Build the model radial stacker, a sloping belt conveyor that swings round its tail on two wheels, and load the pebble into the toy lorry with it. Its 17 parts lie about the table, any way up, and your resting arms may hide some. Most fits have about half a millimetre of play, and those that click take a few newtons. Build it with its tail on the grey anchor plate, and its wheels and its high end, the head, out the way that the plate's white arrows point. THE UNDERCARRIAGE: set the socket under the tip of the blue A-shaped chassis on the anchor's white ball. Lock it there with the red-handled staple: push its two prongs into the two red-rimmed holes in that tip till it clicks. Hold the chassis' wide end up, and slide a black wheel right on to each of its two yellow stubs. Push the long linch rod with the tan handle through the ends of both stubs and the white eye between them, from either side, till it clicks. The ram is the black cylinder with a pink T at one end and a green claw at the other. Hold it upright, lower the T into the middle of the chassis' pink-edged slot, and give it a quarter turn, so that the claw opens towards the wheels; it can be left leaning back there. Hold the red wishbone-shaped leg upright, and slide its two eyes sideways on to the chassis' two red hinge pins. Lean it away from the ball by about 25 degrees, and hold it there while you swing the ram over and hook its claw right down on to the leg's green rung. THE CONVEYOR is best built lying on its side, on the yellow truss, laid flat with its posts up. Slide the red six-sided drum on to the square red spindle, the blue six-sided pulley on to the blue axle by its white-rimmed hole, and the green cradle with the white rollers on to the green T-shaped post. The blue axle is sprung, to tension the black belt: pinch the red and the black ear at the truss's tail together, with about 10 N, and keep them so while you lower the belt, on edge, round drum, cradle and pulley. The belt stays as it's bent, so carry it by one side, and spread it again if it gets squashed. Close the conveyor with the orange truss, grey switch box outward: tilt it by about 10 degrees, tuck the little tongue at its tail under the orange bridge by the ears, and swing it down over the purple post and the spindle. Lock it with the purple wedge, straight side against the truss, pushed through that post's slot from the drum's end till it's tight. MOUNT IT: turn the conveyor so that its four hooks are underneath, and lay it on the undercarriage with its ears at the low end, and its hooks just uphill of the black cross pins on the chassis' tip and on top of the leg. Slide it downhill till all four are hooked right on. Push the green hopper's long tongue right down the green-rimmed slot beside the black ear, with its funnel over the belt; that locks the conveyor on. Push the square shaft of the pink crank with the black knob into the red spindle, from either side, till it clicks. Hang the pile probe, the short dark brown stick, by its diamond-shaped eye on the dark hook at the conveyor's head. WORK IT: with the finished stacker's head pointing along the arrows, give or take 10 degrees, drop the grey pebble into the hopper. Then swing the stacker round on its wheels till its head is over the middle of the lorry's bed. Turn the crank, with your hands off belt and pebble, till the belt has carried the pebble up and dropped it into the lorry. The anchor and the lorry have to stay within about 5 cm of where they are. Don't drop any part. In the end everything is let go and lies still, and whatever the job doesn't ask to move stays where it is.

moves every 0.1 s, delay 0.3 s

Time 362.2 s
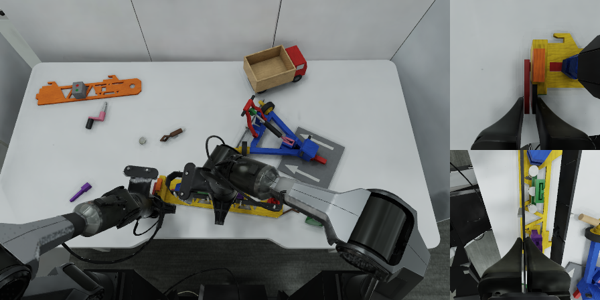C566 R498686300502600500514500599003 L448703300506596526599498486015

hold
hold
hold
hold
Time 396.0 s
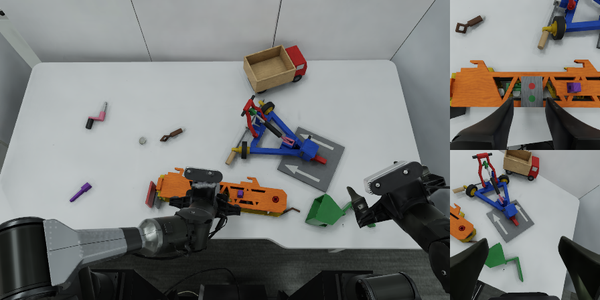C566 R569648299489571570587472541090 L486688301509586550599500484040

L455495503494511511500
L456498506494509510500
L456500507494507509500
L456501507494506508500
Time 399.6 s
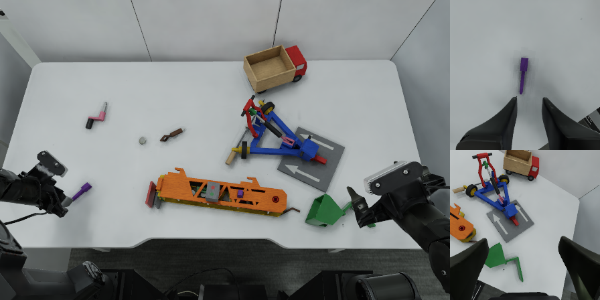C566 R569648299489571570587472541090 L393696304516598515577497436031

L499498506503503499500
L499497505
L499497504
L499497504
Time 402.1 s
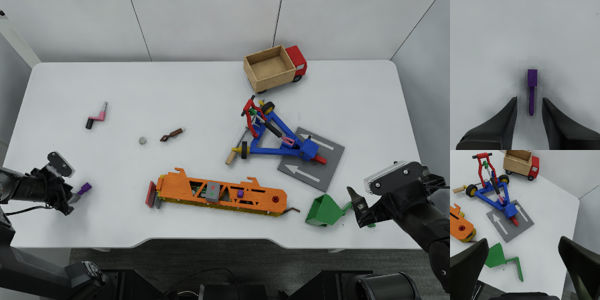C566 R569648299489571570587472541090 L393706309520596518571498430031

L503504498500500501483
L502503498500500501491
L502503498
L502503498
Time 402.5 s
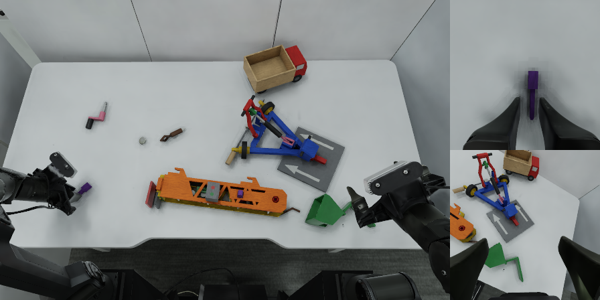C566 R569648299489571570587472541090 L393708310520596519572498430019

L502503497
L502502498499500501486
L501501499499500500486
hold
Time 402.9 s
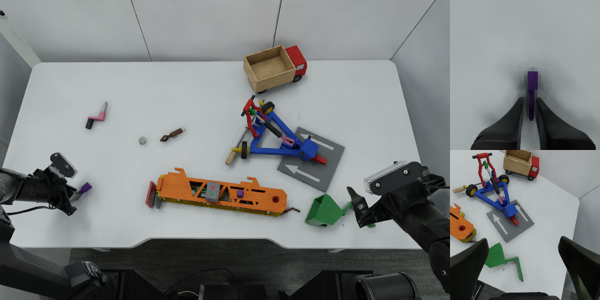C566 R569648299489571570587472541090 L393708310520596519572499430015

hold
hold
hold
hold
hold
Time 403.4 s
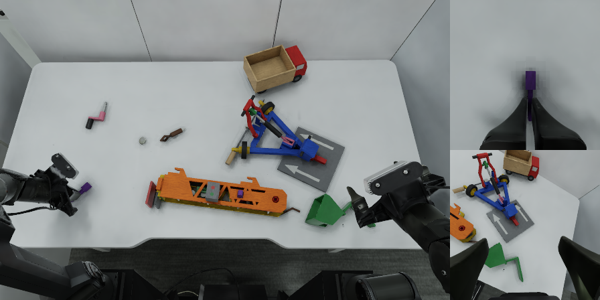C566 R569648299489571570587472541090 L393708309520596519572499430005

hold
R501498515503498497460 L500490500
R501497530507497493460 L500481500
R500496540509496491460 L500475500
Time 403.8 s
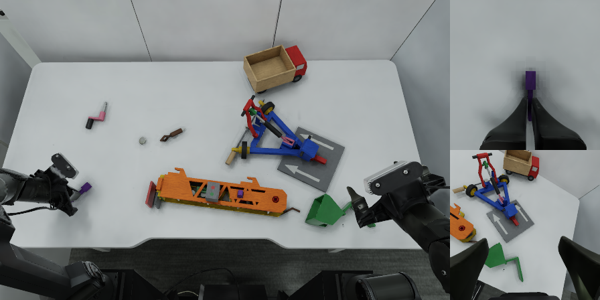C566 R569648299489571570587472541090 L393708309520596518572499431005

R495497544511495490480 L505475506501503503496
R490499544511493490492 L510478511501506505496
R488500537510493492500 L511482512500507506496
R482501535509491493500 L517485516501509508496
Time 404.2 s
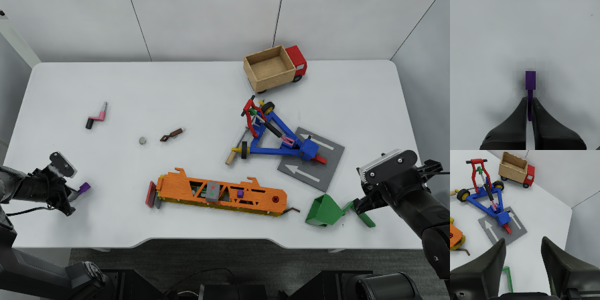C566 R570647308492566575583463541041 L394705309520597516571497430005

R476502534510488493500 L522486519501512510496
R478503528508489494500 L520489518502510509496
R473504525507488495500 L521487522505510510496
R469505523507486496500 L525486525507512511496
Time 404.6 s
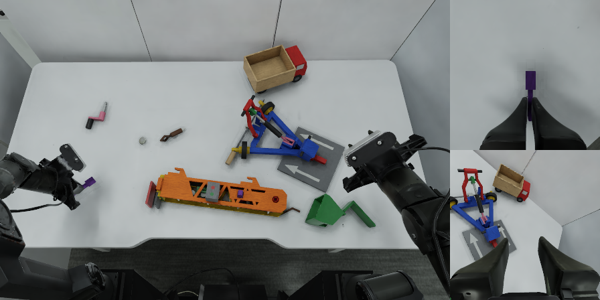C566 R566646320491557581575451543037 L400700312516598513563500423005

R471506519506488496500 L522486524507510510496
R470507515506487497500 L524485524509510508496
R467509512505486497500 L528483524510510508496
R467509511504486498500 L528482524511510507496
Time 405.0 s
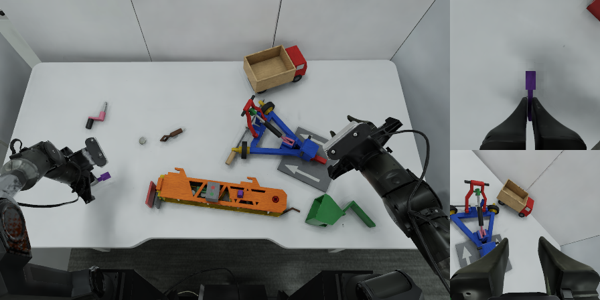C566 R557647329482551584566443549037 L409698317508599511551506414005

R466510508503486499500 L532481524512510506496
R466511505503485499500 L534480523513511505496
R465512503503485499500 L537479522513511504496
R464513500502485500500 L538478520514510502496
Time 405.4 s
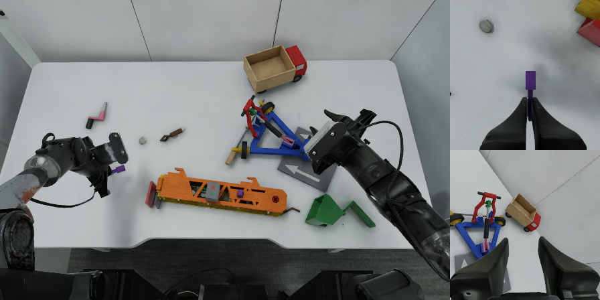C566 R547649333471547583556438555037 L419695322501599517538515409005

R464514497501484501500 L539478518514510501496
R465515495501484501500 L540478516514510500496
R465516492500484501500 L542477514513510498496
R465516490499484501500 L543476512513510497496
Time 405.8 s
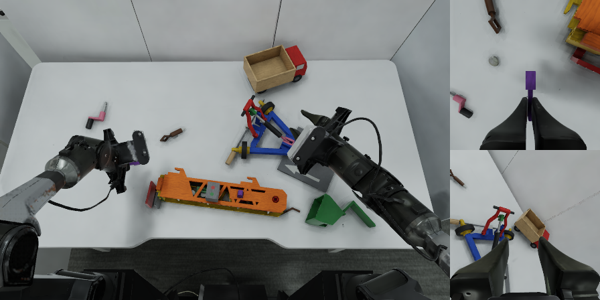C566 R537652334458544579546435560037 L432692326500597526524525406005

R466516489499485502500 L543476510513510497496
R467516487498485502500 L544475507513510496496
R468517484498485502500 L544475505513510495496
R469517483497485502500 L544475504512510494496
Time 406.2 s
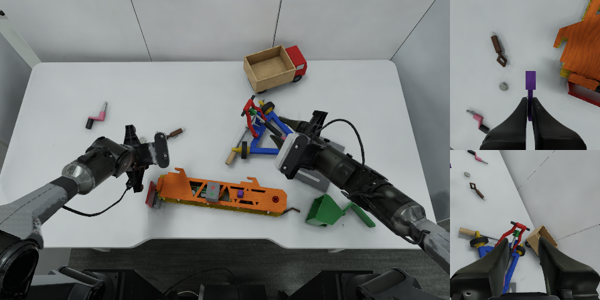C566 R526656332444543571536435567037 L445687328503594535513534407005

R470517481497484502500 L544475501512510493496
R472517479496485503500 L544474498511510492496
R474516479496486503500 L542474497510509492496
R482512484497490502500 L531478499508506493496
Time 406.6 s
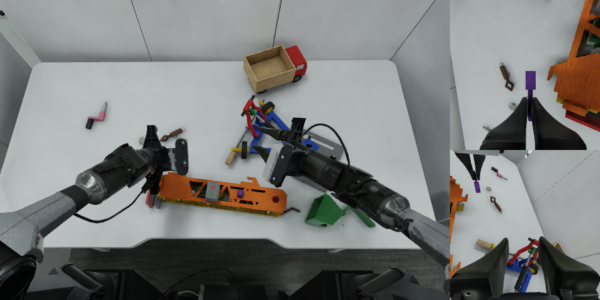C566 R517660328434542562527436572037 L457684328509590542503542409005

R486511486497491502500 L526480499507505493496
R488510487496492501500 L523481499507504493496
R489511487496493501500 L522481499506504493496
R490510489496494501500 L520482499506504494496
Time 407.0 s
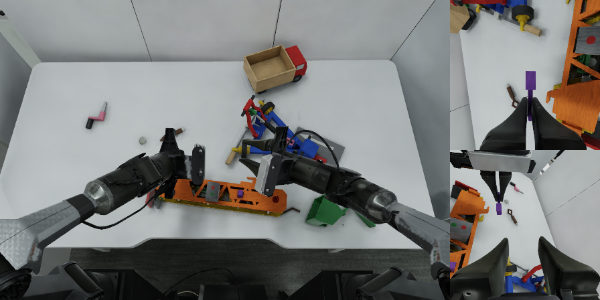C566 R508664322423541549516438577037 L469679325518586547495549413005

R492508491497495501500 L517484500505503494496
R493507492497496501500 L515484501505503494496
R494507493497497501500 L514484501504502494496
R495508493497497500500 L513484501504502495496
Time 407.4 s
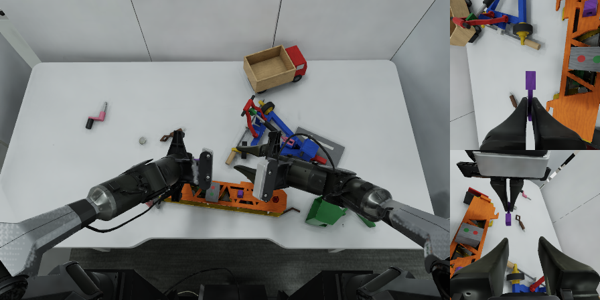C566 R505666319419541542511440579037 L475677323523584549492552415005

R495508494497497500500 L513485501504502495496
R495507494497497500500 L512485501504502495496
R496506495498498500500 L509486502504501495496
R498505497 L507486503504501495496
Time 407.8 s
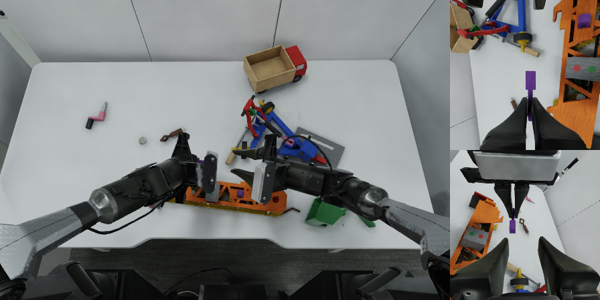C566 R503666317417541539509441580037 L478676322526583550491553416005

R499504498 L506487504503500495496
R499505499 L505488504503500496496
R499505499 L505489504503500496496
R500505499 L505489504502500496496
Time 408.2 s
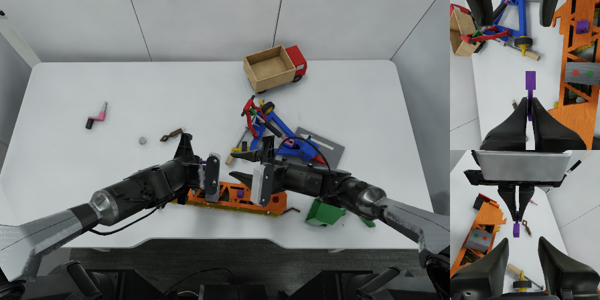C566 R502667316416541537507442581037 L479675322527582550490554417005

R500503500 L504490503502500497496
L503493502
L501497501
hold
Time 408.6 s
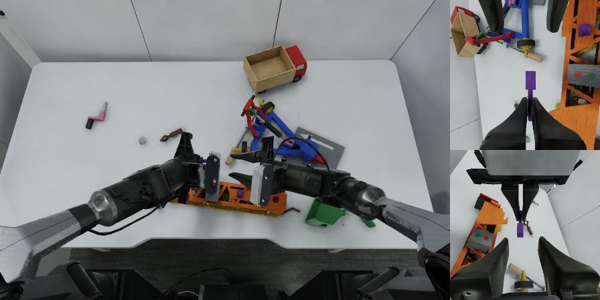C566 R502668315416541536507443582037 L480674322528581552491556417005

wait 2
R492504505500500501500
R485507508500499502500
R486506508
R485502508
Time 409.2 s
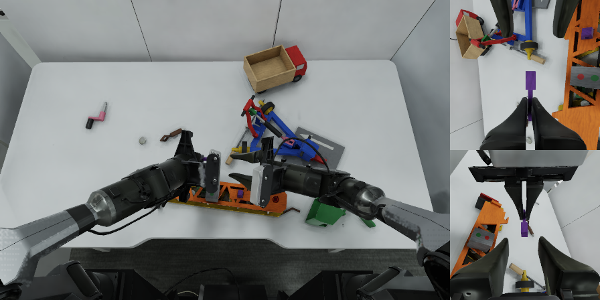C566 R501669315416542536507443582037 L481673323529580552492557418005

R485500508
R485500508
R489499507
R491499506
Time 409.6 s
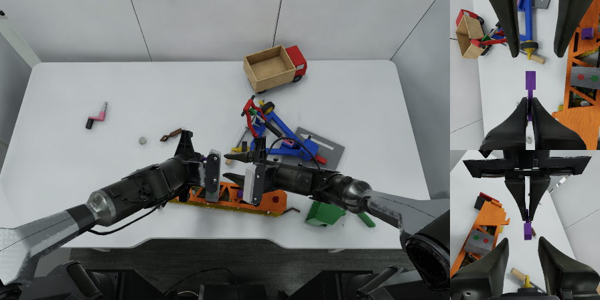C566 R497672317416541535507444583037 L481673323529580552492557418005

R491499506
R490499506
R492499506
R493499505
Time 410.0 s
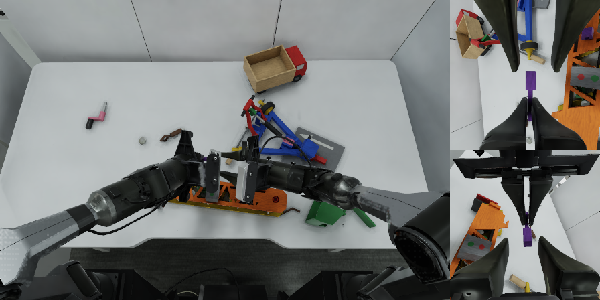C566 R494673319416541535507444583037 L481673323529580552492557418005

R494499505
R495498504501500500484
R497498503501500500484
R499498503501500500491
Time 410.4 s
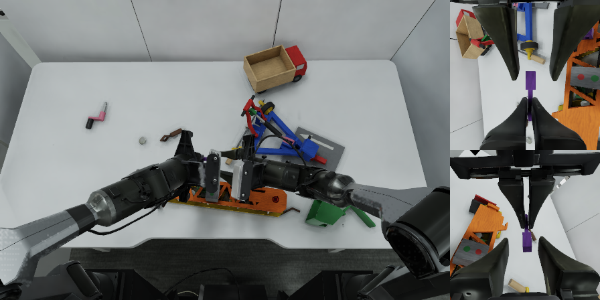C566 R492674319415541535507444583037 L481673323529580552492557418005

R499498503
R499497503
R499497503
R499498502501501500480
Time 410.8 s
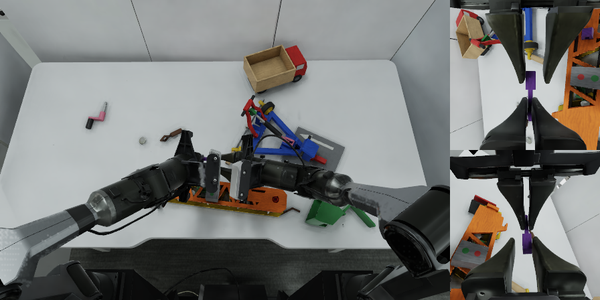C566 R491674320415541534507444583021 L481673323529580552492557418005

R500499501501500500480
R500500500500500500490
R500500500500500500490
R500500500500500500490
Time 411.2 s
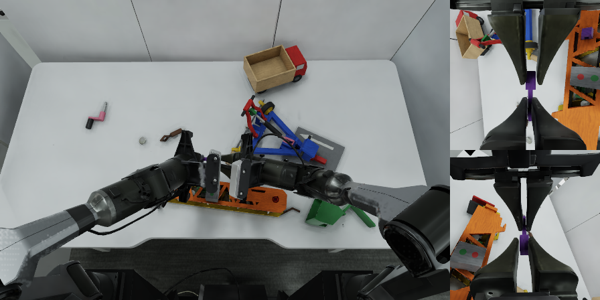C566 R491674320415540535507444582011 L481673322529580552492557418005

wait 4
L500500501500500500514
L500500500500500500514
L500500500500500500511
hold
hold
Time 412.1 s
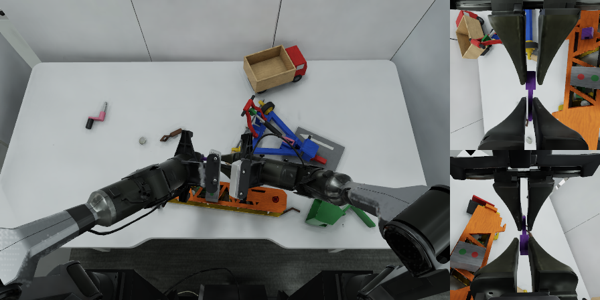C566 R491674320415540535507443582011 L481672323529580552492557418012

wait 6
R514504499494501500490 L496492494
R528509498489501501490 L493484489
R533511496487501501490 L492482486
R536510489485500502490 L488480484
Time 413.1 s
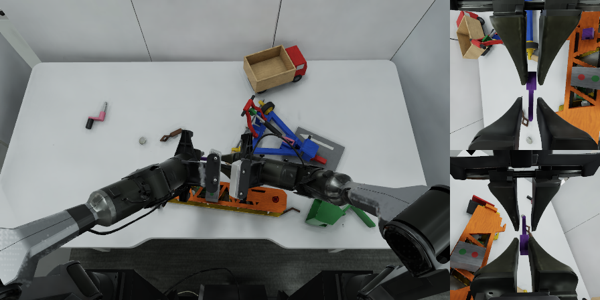C566 R491674320415540535507444582011 L481672323530580553492557418018

R536508485483499503490 L485479483499499501500
R528505486486499503490 L487483487
R525505483487499502490 L477486494498493499540
R525505481486499502490 L468487500498488497540
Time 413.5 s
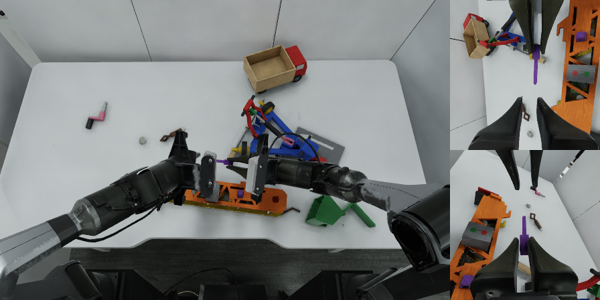C566 R502678320416545531510457590011 L478666319531579553493558419018

R524505480486500502490 L464488502498487496540
R524506478485500502490 L459490500497485496539
R524506475484499501490 L456492497496484496527
R521505478486499501490 L461495495496486496511
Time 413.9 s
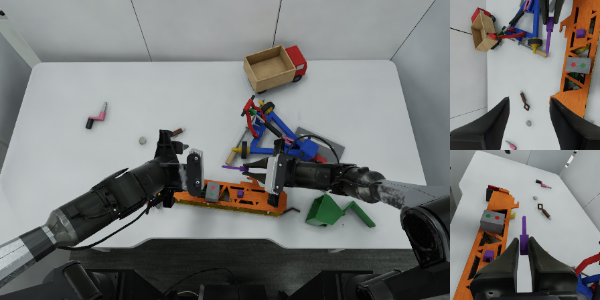C566 R510681316415547525512471595011 L472659317530578555501558418057

R521505475485499501490 L460495492496485495500
R522505472484500501490 L459495490497484495500
R518504475486500501490 L464496490497487496500
R510501482491499501490 L464497487497486494500
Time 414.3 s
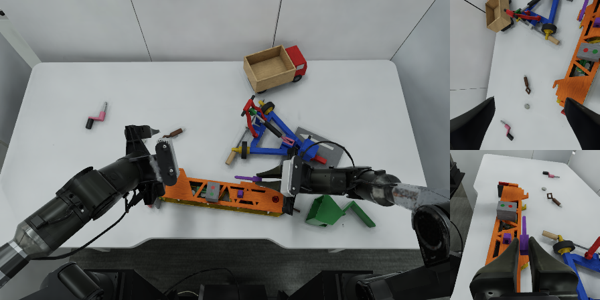C566 R518683310415550517513487598011 L460655318525577559519556419090

R504499488496499501490 L462496483497485493500
R501498493 L470498484497487494500
R501498494 L470498481497486493500
R501498494 L468498478498484492500
